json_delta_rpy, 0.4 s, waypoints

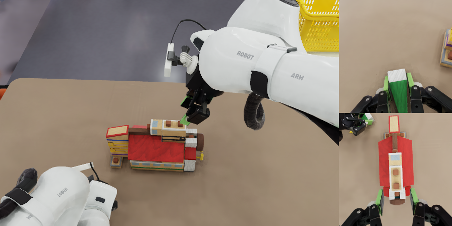R 452 -54 229, 0 41 -91, 100 -1 -1, 51. L 337 232 21, 70 38 -61, 48 -88 0, 31. Camera 12 -32 778, 62 3 -78, 4 -100 0

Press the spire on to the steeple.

{"right": {"position": {"x": -1.3, "y": -4.7, "z": -4.8}, "rotation": {"roll": 5.0, "pitch": -0.2, "yaw": 0.0}, "grip": 0.59}, "left": {"position": {"x": 0.7, "y": -0.1, "z": 39.2}, "rotation": {"roll": 0.1, "pitch": 2.2, "yaw": -1.9}, "grip": 0.00}}
